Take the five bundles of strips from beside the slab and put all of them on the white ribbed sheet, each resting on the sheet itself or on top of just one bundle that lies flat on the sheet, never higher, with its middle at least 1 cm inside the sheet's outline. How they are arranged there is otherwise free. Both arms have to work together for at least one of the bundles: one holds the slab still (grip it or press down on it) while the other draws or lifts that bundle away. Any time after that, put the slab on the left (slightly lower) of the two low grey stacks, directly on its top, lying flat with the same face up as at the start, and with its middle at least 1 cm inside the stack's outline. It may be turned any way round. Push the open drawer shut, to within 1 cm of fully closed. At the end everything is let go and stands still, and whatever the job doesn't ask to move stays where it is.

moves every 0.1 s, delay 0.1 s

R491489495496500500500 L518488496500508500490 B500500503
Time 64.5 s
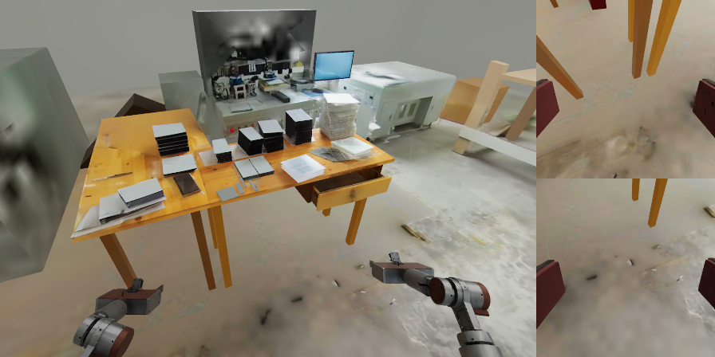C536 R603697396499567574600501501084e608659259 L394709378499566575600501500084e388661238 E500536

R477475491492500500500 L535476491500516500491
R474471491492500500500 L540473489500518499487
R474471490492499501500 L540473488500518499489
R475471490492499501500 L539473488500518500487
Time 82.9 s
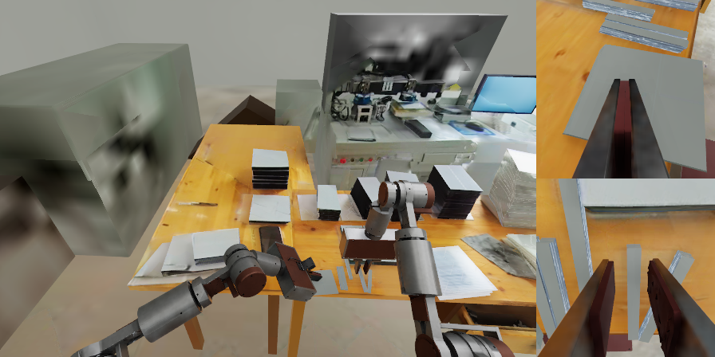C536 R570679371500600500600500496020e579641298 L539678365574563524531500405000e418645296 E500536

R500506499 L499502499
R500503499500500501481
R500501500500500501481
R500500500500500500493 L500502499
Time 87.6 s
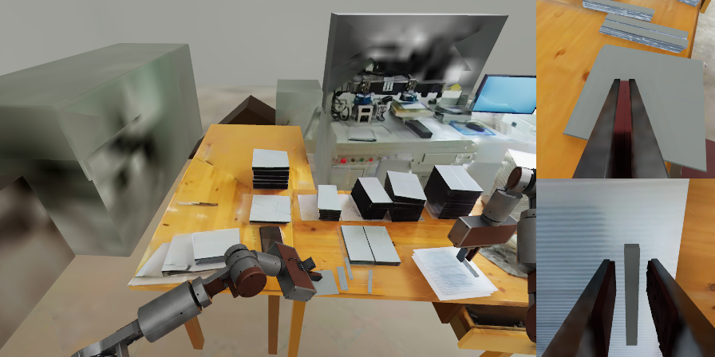C536 R651672377500600500600500509018e630628305 L539678365574563524531500405000e418645296 E500536

L499502499
L499502500
R500486500 L499502500
R500472500 L499502499
R488461498500508499509 L499502499
R475456496500516500509
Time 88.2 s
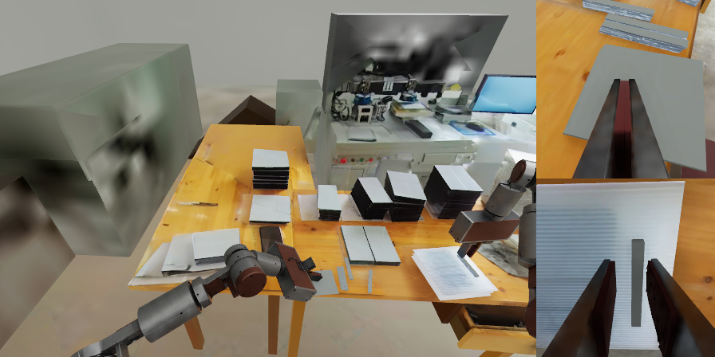C536 R650663376500600500600500502024e629626307 L539678365574563524531500405000e418645296 E500536

R483475498500509500500 L499502500
R496494500
L499502499
L499502499
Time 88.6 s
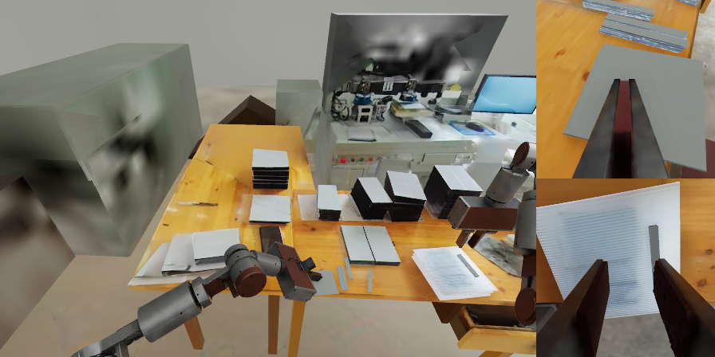C536 R644655376500600500600500495027e624625310 L539678365574563524531500405000e418645296 E500536

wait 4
R491504500e493504500
R466515500499503499500e475513499 L499502500
R435526499499507498500e452523495 L499502499
R411531493499509498500e433530489 L499502499
R396532485500510499500e422530481
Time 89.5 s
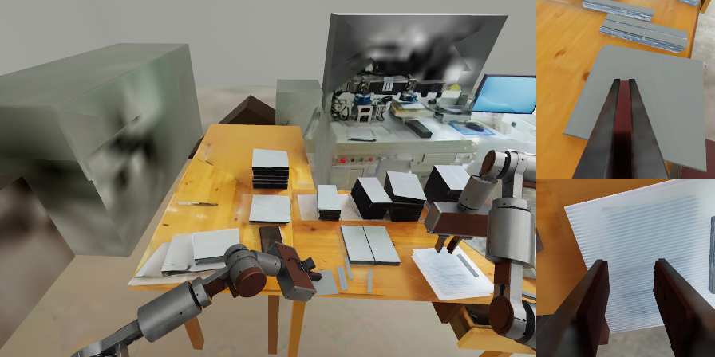C536 R620664375502600499599498484027e608632307 L539678365574563524531500405000e418645296 E500536

R395527478501511501500e421527474
R404520474501511502500e428519471
R425512475500509502500e443512474
R454506483500505502500e465506483
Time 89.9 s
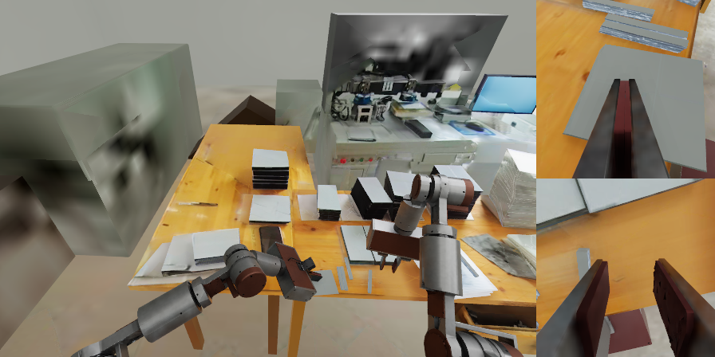C536 R580673366500600500595500468027e581640298 L539678365574563524531500405000e418645296 E500536

R483502493e487502493
R497501499
L499502499
hold
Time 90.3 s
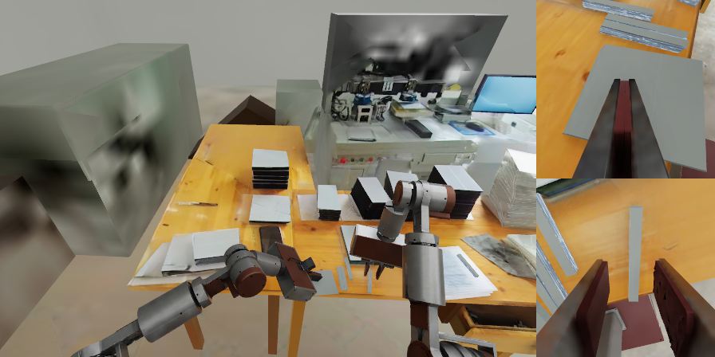C536 R575674364500600500594500467027e574642295 L539678365574563524531500405000e418645296 E500536

L499502500
L499502500
L499502499
L500502499
L499502500
R501505499500501500500
R502511499 L499502499
R502513499500501500500
R502512499 L499502500
R501512499e509506496 L499502500
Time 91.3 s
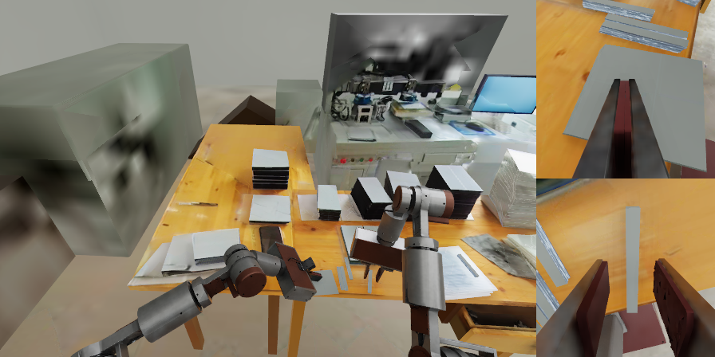C536 R576678364500600500594500465027e575643293 L539678365574563524531500405000e418645296 E500536

R500513500e510506496 L499502499
R501508500500500500473 L500502499
R500502500500501500473 L499502500
R500500500500500500492 L499502499
